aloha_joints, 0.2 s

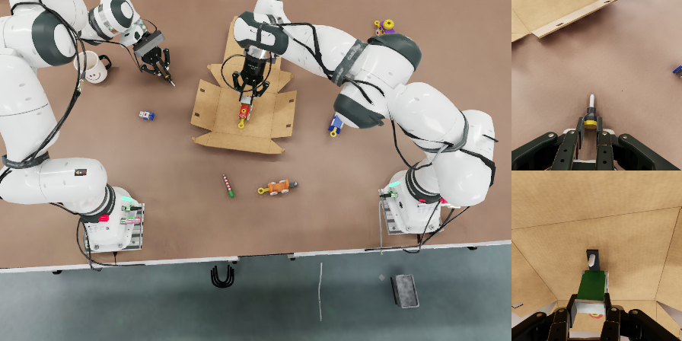R joints 70 51 -34 -85 62 102 33, 370 32 70, -51 28 -82, -34 -93 -10, 38. L joints 0 43 -11 -99 -19 116 144, 531 351 20, -43 -36 -83, -63 78 0, 19. Camera -255 16 1139, 31 0 -95, -6 -100 -1
[0.004, 0.748, -0.186, -1.737, -0.333, 2.029, 2.508, 0.22, 1.216, 0.886, -0.590, -1.485, 1.079, 1.779, 0.576, 0.43]

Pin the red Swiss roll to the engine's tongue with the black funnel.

[0.004, 0.748, -0.187, -1.737, -0.333, 2.030, 2.508, 0.00, 1.207, 0.909, -0.579, -1.470, 1.084, 1.786, 0.561, 0.00]
